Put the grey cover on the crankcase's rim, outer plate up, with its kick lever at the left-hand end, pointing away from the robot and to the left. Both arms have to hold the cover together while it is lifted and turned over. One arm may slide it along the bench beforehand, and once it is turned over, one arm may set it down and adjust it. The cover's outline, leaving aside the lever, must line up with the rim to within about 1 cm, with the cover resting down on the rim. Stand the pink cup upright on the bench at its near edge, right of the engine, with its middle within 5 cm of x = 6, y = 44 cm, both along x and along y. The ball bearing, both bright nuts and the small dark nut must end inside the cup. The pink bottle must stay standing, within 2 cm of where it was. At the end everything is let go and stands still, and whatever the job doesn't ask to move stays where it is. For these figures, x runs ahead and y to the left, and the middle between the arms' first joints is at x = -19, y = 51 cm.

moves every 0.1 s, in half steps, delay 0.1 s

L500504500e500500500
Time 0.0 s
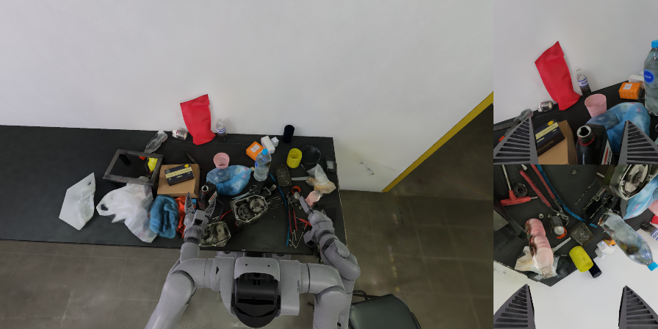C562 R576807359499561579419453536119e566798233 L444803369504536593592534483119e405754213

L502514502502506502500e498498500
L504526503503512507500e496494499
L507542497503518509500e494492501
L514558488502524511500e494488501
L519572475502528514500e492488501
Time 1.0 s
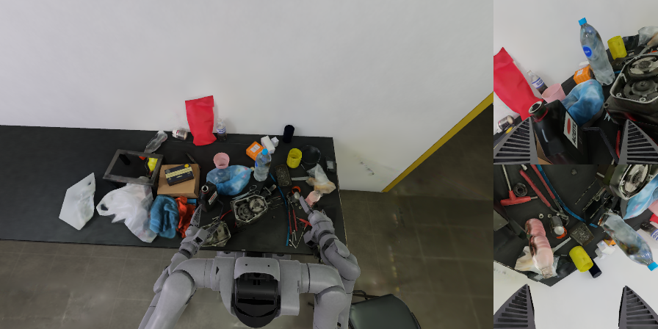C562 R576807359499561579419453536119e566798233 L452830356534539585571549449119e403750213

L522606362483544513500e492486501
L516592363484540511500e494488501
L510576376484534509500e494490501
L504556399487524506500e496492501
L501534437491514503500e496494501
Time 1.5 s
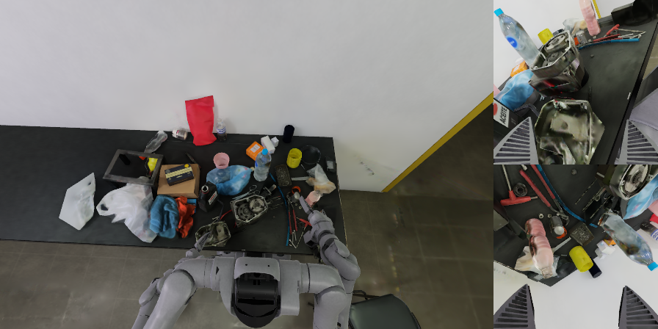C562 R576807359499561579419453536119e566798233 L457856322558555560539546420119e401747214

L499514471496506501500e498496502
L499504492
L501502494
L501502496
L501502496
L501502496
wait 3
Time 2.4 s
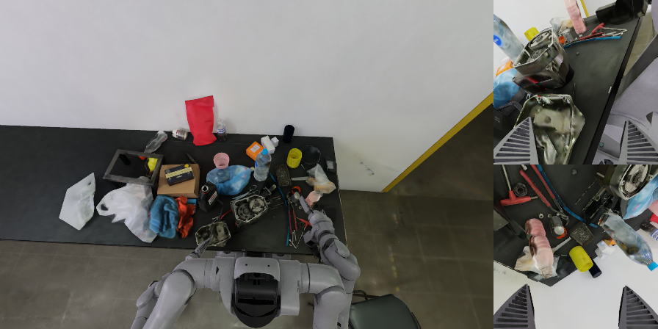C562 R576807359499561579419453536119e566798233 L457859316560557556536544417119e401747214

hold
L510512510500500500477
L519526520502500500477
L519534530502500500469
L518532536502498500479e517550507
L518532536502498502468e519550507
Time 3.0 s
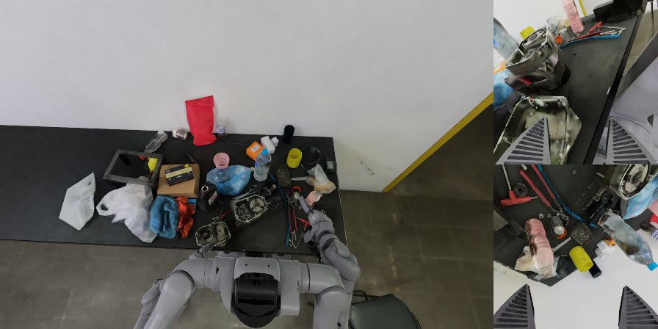C562 R576807359499561579419453536119e566798233 L462864318560557555534544417075e402752216

L516532535500496500479
L506520523500498500492
L502520521
L505524519
L504524521
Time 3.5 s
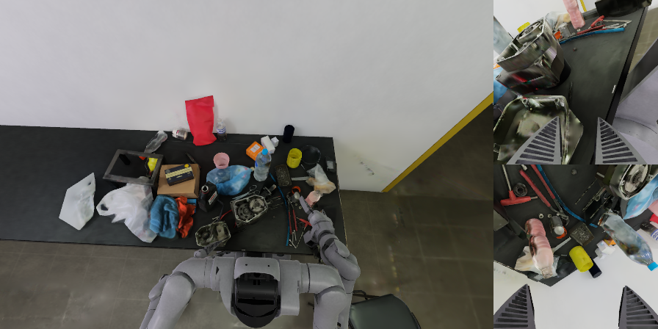C562 R576807359499561579419453536119e566798233 L465870324560557556535544417047e404760218

L500514514
L498512512
L500512512
L502512514
L500512514
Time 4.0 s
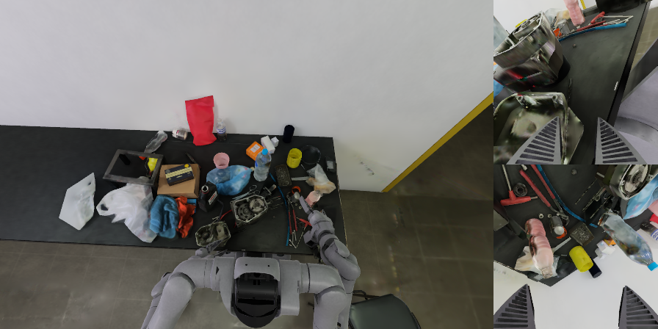C562 R576807359499561579419453536119e566798233 L466874326560558556534544417047e404764221

L498512512
L498510512
L500506510
L499504508
L499506508
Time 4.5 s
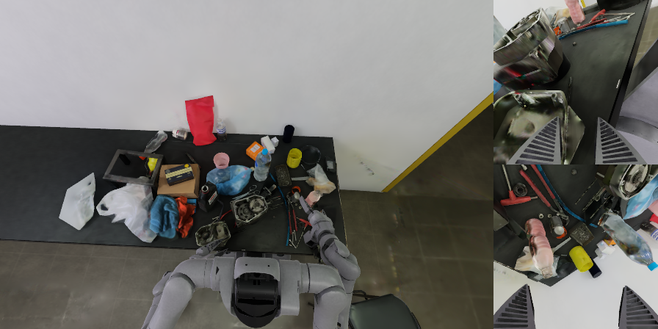C562 R576807359499561579419453536119e566798233 L466876327560558556534544417047e404766222

L499504506500498500460
L499502506500498500460
L497502504500498500472
L497502504500498500472
L497502504500498500472
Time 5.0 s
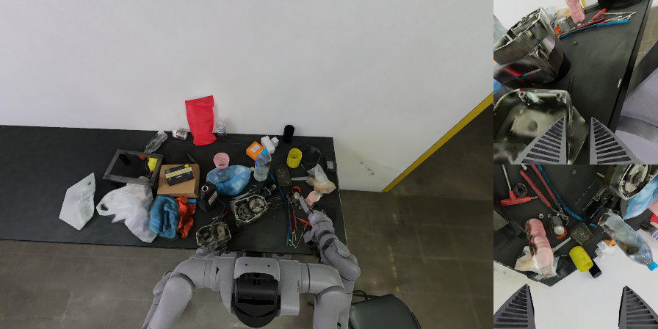C562 R576807359499561579419453536119e566798233 L466876328560557556535544417029e404766222

L497502504
L497502504
L497502504
L497502504
L498502502
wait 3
R489498506502498502500e501502504
R460494519502492511500e505508517
R420488539504482523500e513516539
R387478553507474532500e519522556
R356468558506468538500e522524571
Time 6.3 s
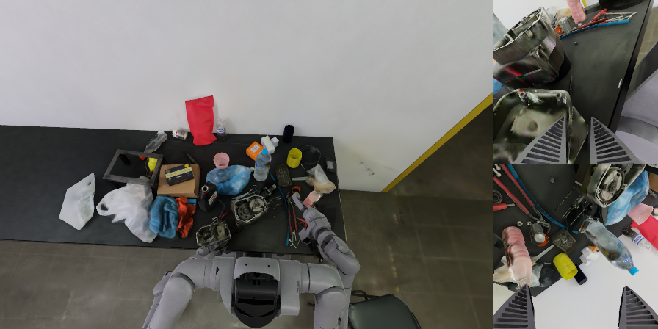C562 R563806364484559579423443527119e568800239 L466876328560557556535544418029e404767222

R328458553503460543500e527522586
R318454539498454544500e533520599
R316456518493450541500e536514608
R320460497483448538500e541504615
R337474479474448530500e546494620
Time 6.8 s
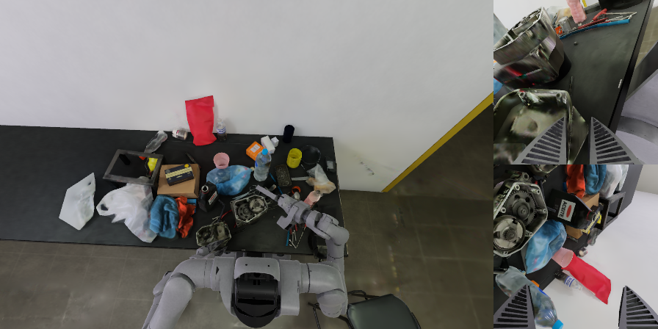C562 R513796370433545559446416502119e575804261 L466876328560557556535544418029e404767222

R367496471468452521500e550484620
R398518468462456510500e551474615
R432534472457464503500e554464611
R468550486454474494500e556456599
R496560499451484487500e553450589
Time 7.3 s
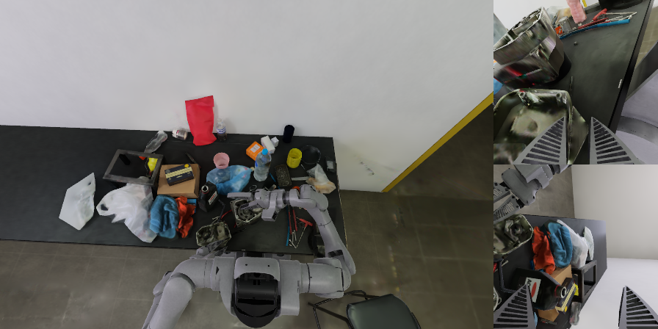C562 R481799356411544509457411515119e587799288 L466876328560557556535544418029e404767222

R523562518454494484500e551446578
R543564532457502480500e549444566
R556558540461508479500e545446555
R561548547469512482500e539450541
R557536545476512486500e533458530
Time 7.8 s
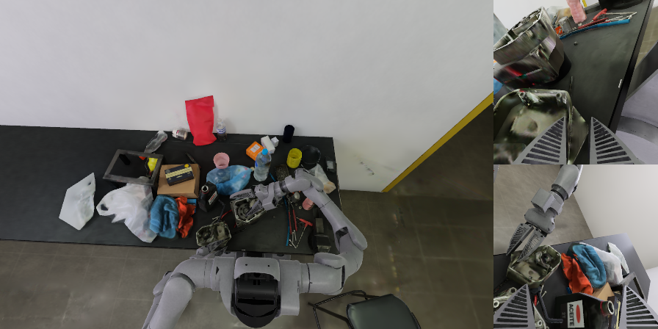C562 R488814358417554485446430547119e598787305 L466876328560557556535544418029e404767222

R546524539482512489500e524468523
R530512528491508492500e514480513
R514506513e505492505
R504502503
hold
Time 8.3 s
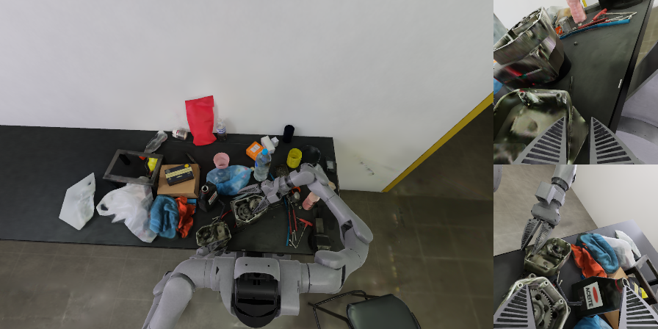C562 R495818364420558484445439557119e602782309 L466876328560557556535544418029e404767222

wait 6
R492500499e495500503
R468504494496498499500e483502515
R433506488492494497500e464502532
R403506485491492492500e447500549
R383506475494490487500e432494561
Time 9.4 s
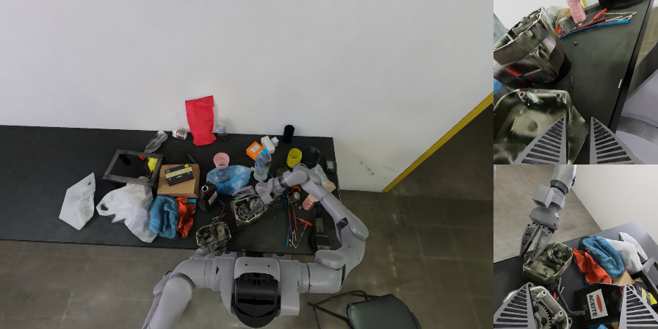C562 R487821361422559479442444559119e598782313 L466876328560557556535544418029e404767222

R368512463497486481500e421484569
R365516450500484476500e410472575
R373524447508484469500e401460578
R391536448515484462500e396446573
R418548457526484458500e393434566
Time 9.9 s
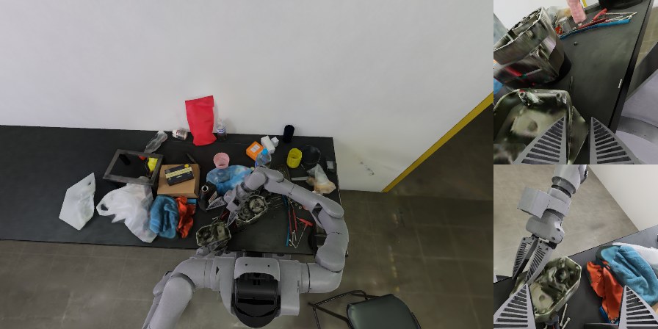C562 R458831346443576468423463552119e577776329 L466876328560557556535544418029e404767222

R449556477534486455500e397426557
R479556502543488455500e400420547
R502550533550492458500e408418537
R518538560555494463500e417420524
R528522582557494467500e426424515
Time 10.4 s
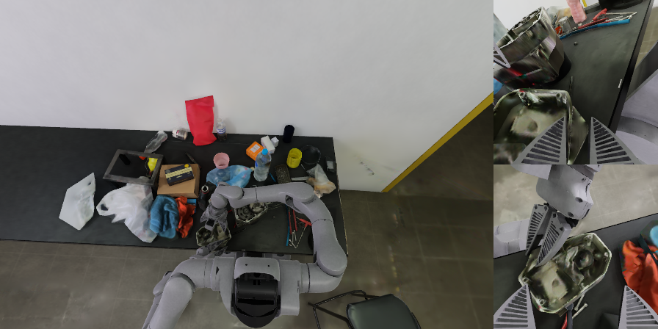C562 R455850345483598494408486536119e553759341 L466876328560557556535544418029e404767222

R527504588554494473500e435432509
R522490585546496480500e449444503
R514482570535496488500e464460500
R504484545521496494500e480474500
R497490518510498500500e490488500
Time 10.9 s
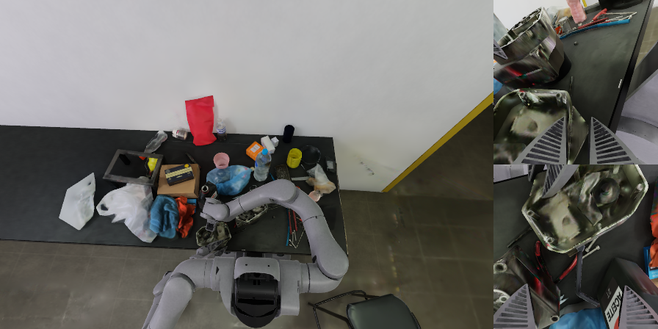C562 R464852363503595530405494529119e541745343 L466876328560557556535544418029e404767222

R491496505
R492498499
R494498499
R494498501
R494500499
R496500499
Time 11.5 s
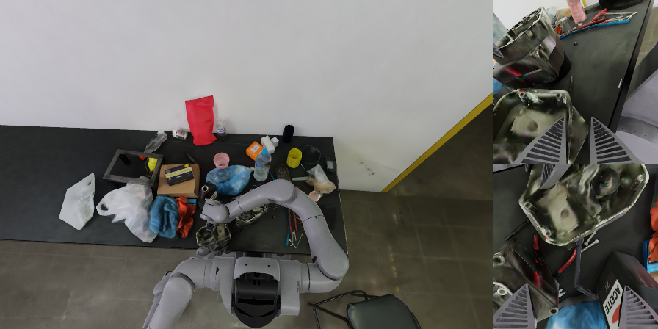C562 R464851366504594534405493529119e540744343 L466876328560557556535544418029e404767222

hold
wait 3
R499512504500500500495
R501522508500500500495
R501528506500500502491
R501530506500500502491
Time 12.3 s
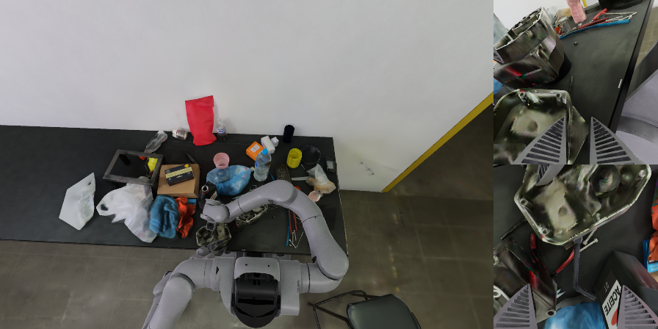C562 R464854367503594535404492528112e540745343 L466876328560557556535544418029e404767222

R503520505500500500491e498498500
R503520505500500500491e496496499
R500520510500500502491
R503526509500500502491
R505530505498500500491
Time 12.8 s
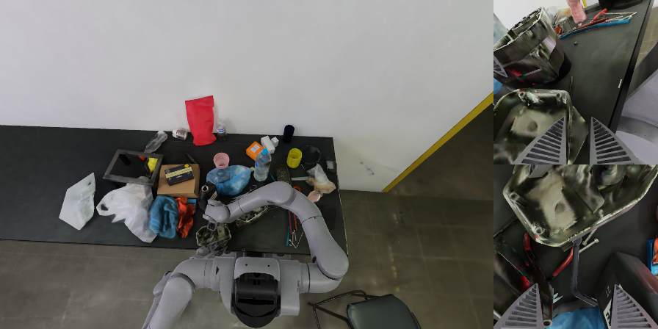C562 R464859369501593536404491528095e540746342 L466876328560557556535544418029e404767222

R504520503498500500491
R501520504500500502491
R501526506500500502491
R503528507500502500491
R503528507500500500491
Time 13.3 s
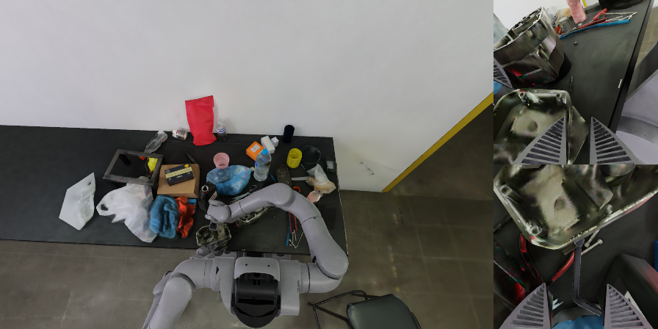C562 R465865371501593536405490528074e541750341 L466876328560557556535544418029e404767222

R500520502500500502491
R502518502500500502491
R503520507500500500491e506526491
R503520507498500500491e504528489
R502522498496502499491
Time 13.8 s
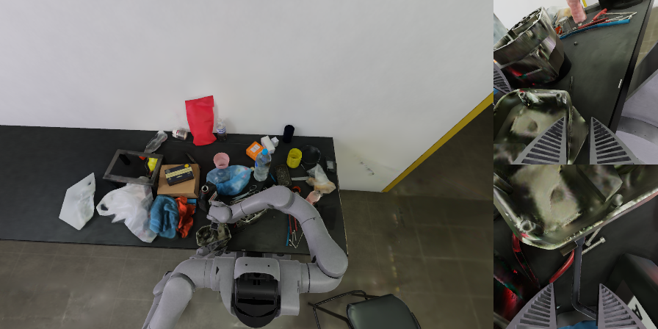C562 R465870373500593537404489527055e541754340 L466876328560557556535544418029e404767222

R500516500498502500491
R498514500498500500491
R500514500500500500491
R500512502500500500491
R500512502500500500495
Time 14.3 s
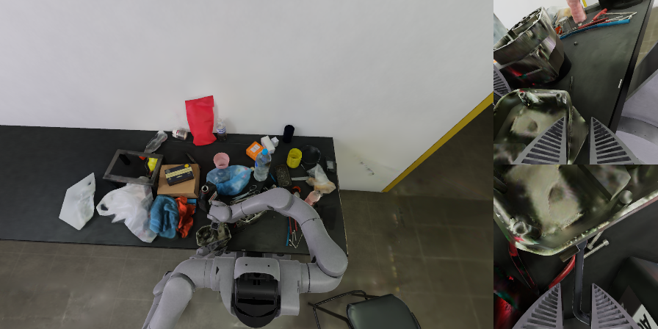C562 R465874374500593536405489528036e541758339 L466876328560557556535544418029e404767222

R500512502e503520492
R500510500e504520490
R503510494
R502508498
R500506500
